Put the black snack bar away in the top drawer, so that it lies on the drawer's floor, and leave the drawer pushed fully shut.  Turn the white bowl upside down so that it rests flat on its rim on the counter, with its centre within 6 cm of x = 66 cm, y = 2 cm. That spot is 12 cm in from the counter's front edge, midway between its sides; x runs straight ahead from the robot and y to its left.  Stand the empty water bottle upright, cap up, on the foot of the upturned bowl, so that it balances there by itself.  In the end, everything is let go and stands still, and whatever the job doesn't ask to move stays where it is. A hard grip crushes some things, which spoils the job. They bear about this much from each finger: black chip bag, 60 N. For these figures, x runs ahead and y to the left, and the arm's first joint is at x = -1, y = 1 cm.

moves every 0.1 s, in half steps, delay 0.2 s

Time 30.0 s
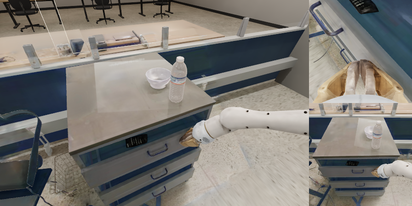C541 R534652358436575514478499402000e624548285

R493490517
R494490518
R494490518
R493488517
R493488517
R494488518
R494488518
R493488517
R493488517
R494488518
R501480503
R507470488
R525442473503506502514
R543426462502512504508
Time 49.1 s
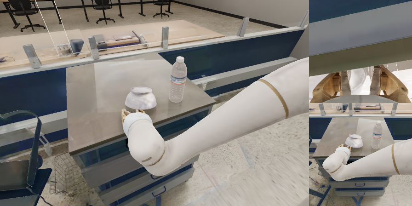C541 R476604364463532587593515534030e581533288

R525490448507492481500
R521486459506494485500
R518490473505498491500
R510496487
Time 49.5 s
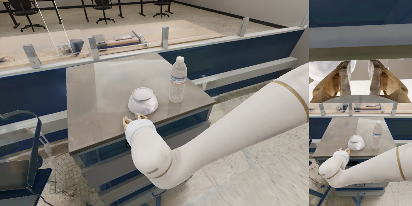C541 R479603354463536586592502539030e586531284

R506502497
R504504500
R503504502
R503504502
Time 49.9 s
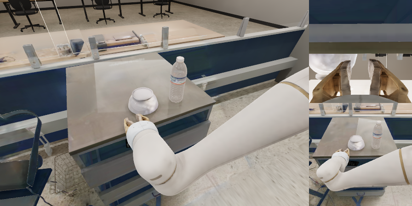C541 R481602351463535586592499540030e588531282

R503504502
R503504502
R502504501
hold
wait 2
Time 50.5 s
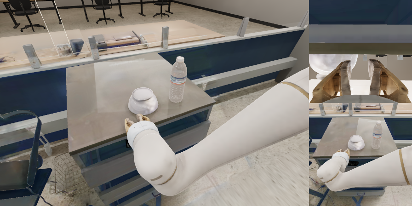C541 R481602351463535586592498540030e589531282

R515488502502500501508
R531476502502502501508
R566444506505504503524
R592420509507504504520
R613408517510508506530
R620408521510510506522
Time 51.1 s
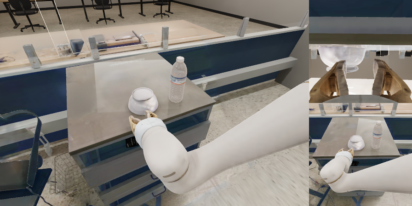C541 R490596352464534587592497539051e597530275

R623424534509510505528
R626434545510510506519
R618450547509510505521
R607462548507510504514
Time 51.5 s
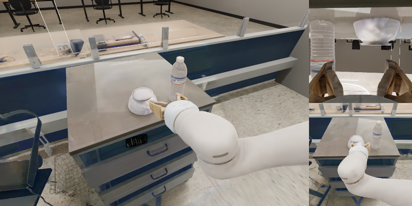C541 R512581357467527590594498535088e615530258

R575474534505508503511
R548484521503506502505
R521492508
R508496502
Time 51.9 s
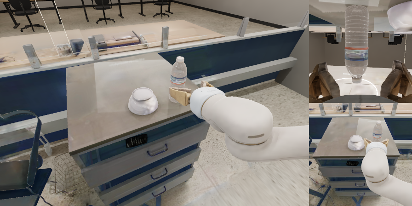C541 R531574366472523593596498529109e623532248

hold
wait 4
R496502514
R493506528
R479520560
